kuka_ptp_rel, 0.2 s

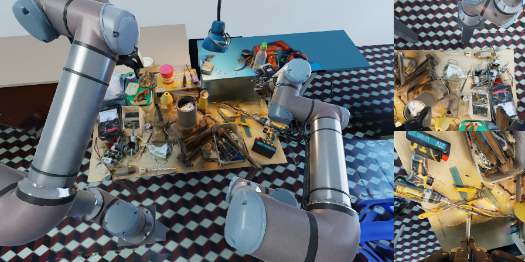R joints 65 -113 122 -123 -79 -9, 457 -311 291, 44 0 -90, 21 97 10, 4. L joints 61 -98 67 -58 -90 -28, 391 234 518, -1 0 -100, 0 100 0, 87. Camera -118 30 1006, 50 -3 -86, -8 -100 -1

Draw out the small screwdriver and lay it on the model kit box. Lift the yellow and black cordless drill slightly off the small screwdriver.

R: PTP_REL {A1 2.62, A2 1.15, A3 -2.11, A4 0.64, A5 -0.97, A6 2.21}
R: GRIP(0.4)
L: GRIP(87.6)
